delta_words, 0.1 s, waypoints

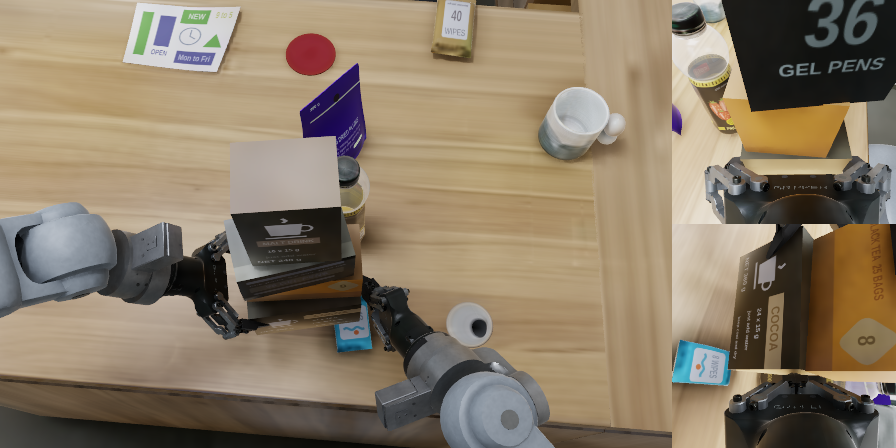R 31 876 272, -43 56 71, -13 -81 57, 0. L -99 886 258, 64 76 9, 14 0 -99, 98. Camera 1017, 0 93 37, 100 0 0

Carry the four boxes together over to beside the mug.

R right 15 up 13 near 13 ccw 2 tipleft 2 L right 50 up 18 near 7 tipaway 1 cw 1 tipright 2 close 18
